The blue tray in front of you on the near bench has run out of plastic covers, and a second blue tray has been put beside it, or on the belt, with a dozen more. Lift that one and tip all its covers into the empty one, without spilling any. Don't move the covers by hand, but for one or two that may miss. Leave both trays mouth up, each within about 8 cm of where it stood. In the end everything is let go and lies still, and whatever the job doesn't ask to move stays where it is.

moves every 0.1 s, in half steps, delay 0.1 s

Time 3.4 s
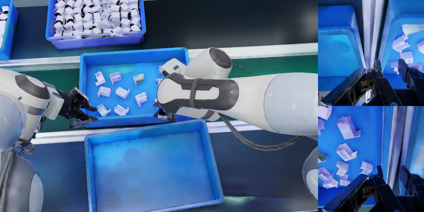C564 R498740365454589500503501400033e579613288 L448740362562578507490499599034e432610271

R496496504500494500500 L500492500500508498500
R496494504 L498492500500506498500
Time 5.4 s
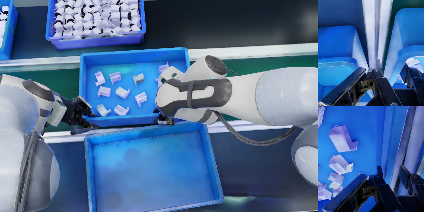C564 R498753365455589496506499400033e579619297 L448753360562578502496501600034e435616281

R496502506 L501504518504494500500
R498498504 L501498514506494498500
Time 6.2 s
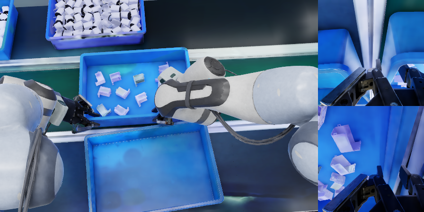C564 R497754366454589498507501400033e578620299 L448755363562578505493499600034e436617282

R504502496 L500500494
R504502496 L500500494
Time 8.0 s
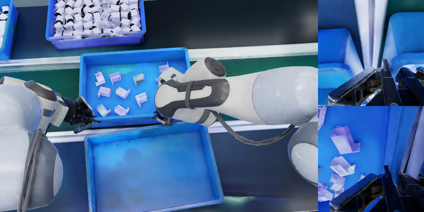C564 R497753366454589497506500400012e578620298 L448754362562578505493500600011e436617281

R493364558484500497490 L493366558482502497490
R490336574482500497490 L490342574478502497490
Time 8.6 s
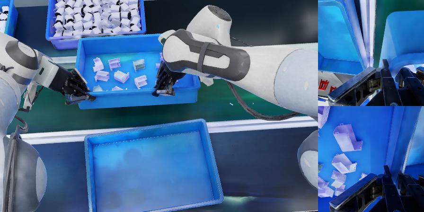C564 R497722375454587480507482402012e581616293 L448723372565575491493518598011e431613277

R490364578466500494490 L487366571460502504490
R490378576466500494490 L487380567462504504490
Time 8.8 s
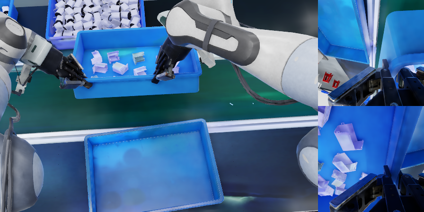C564 R497708379455585473507473404012e581617295 L448709376567573485493527596011e430614279

R495392562468500494490 L491394554464504506490
R498400550470498495490 L494400540466504506490
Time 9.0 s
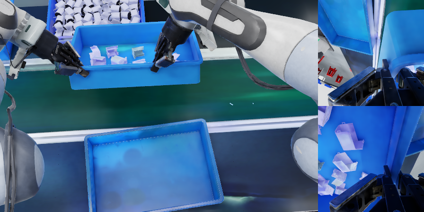C564 R496697381455583466507465406012e580621299 L448698379568570478494535594011e428617282

R505414524474498495490 L499416512470502507490
R508424500476498493490 L505428488472502507490
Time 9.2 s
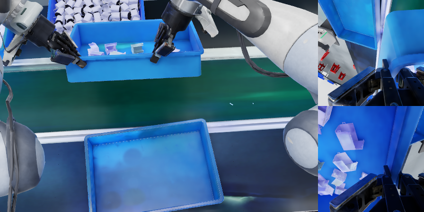C564 R496689383456580459507458410012e580625304 L448689380568569473494542591011e427619285

R516446465482498493490 L510452450478502505490
R519462435484498495490 L516468421480500505490
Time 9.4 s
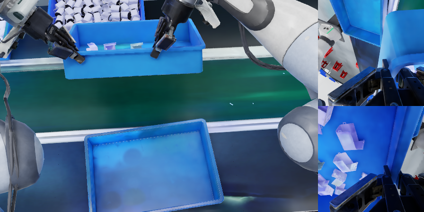C564 R497683382457578455508453412012e579627306 L448683379568567469493547588011e427619286

R525478399486498495490 L522482383484500505490
R533484365486500497490 L529490347484498503490
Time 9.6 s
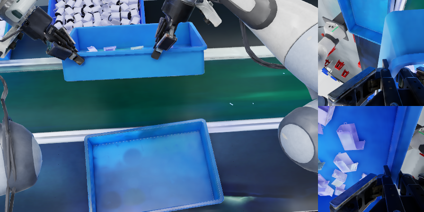C564 R497681378458577452509450414012e579626305 L449681374567566467493550586012e426617284

R540486336488500497490 L537494320484496503490
R547488322490500498490 L543496304486496501490
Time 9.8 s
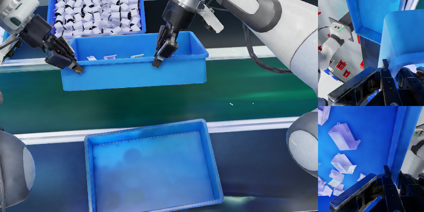C564 R498680369459575448510446416012e581621300 L450680365567565464493554584012e426613276

R547490312490500498490 L546498292486494501490
R547492308490498498490 L546498290484494501490
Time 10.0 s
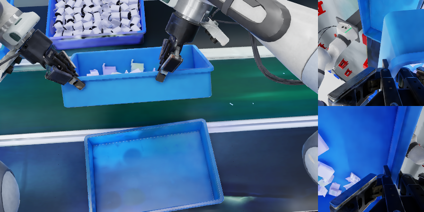C564 R501679356461573444510443419012e583614290 L452679352568563462493557582012e424607265

R543494314488498497490 L542498296484492501490
R541494324488498497490 L539496304482492501490
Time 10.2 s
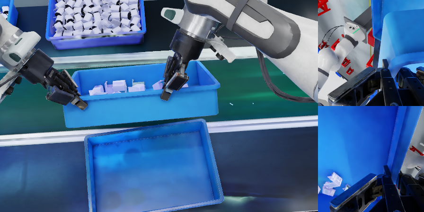C564 R504678342462571441511440421012e584608280 L455679337569561460492560579012e421603251

R533492349488500499490 L534494331484494503490
R528492373490500500490 L529492357486494503490
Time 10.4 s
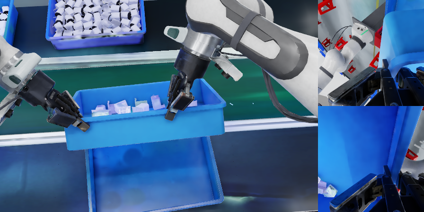C564 R507678329464569437511436424012e585604269 L458679322570558458492564576012e417601239

R518492425494502502490 L518492411492496504490
R510492464 L508492454496496504490
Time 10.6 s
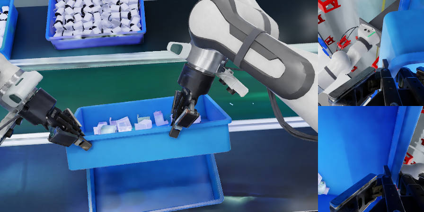C564 R509678318465567435512434426012e585602262 L460678312571556457492567574012e414601229

R502492496 L501492486498498506490
R498492510 L498492502498498506490
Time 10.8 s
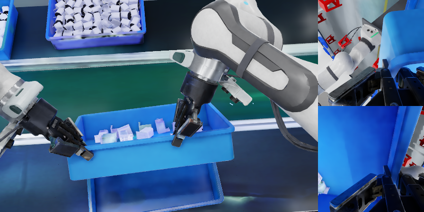C564 R510678314466567434512433426012e586602258 L461678307571556457492567574012e412602224

R495490516 L496492508498498506490
R495490516 L496492508498498506490
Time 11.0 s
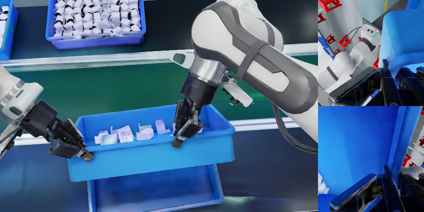C564 R510678314465567434512433426012e586601257 L461678307571556457492567574012e412602224

R495490516 L496492510498498506490
R495490514 L494492508498498506490
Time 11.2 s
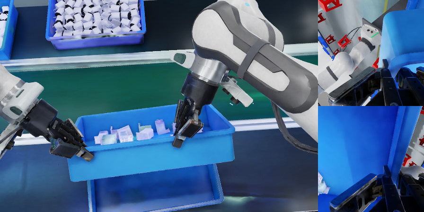C564 R510678314465566434512433426012e586601257 L462678307571556457491567573012e412602224

R495490512 L494494506
R494492508 L494498504
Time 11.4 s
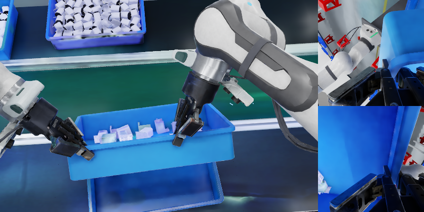C564 R510678315463566435512433426012e586601257 L462678308571557458490567573012e413602223

R496494504 L494500502
R496496502 L494502500
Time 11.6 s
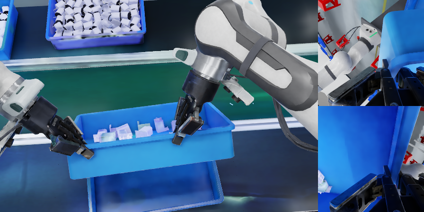C564 R510677316463566435512434426012e586601257 L462677308570557458489567573012e413602223

R498496500 L496504498
L496504498
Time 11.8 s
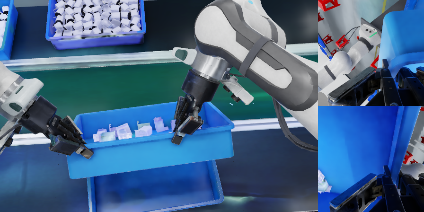C564 R510677316463567435512434426012e586601257 L461677308570557458489567573012e413602223

L498504498
L498504498
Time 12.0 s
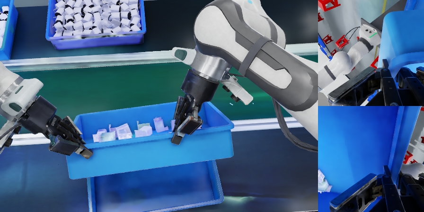C564 R510677316463567435511434426012e586601257 L461677308570558458488567573012e413602223

hold
hold
R502490502484500497490 L500494500486502497490
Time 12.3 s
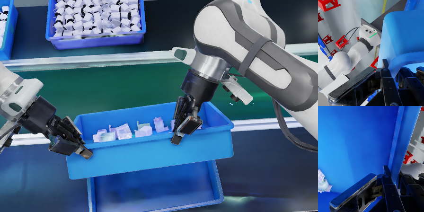C564 R510677316463567435511434426012e586601257 L461677308570558458488568573012e413602223

R502482504470500495490 L500484502472502495490
R500476510450500492490 L498476510452502492490
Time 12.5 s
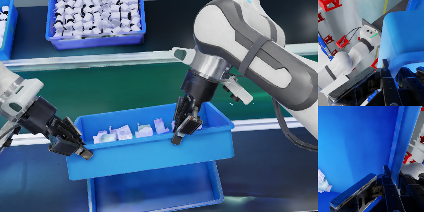C564 R510676315464565433511432428012e586602258 L461677307570556456488570571012e413602224

R499476522438500491490 L499472520441500487490
R500484534426500490490 L500478534431500487490
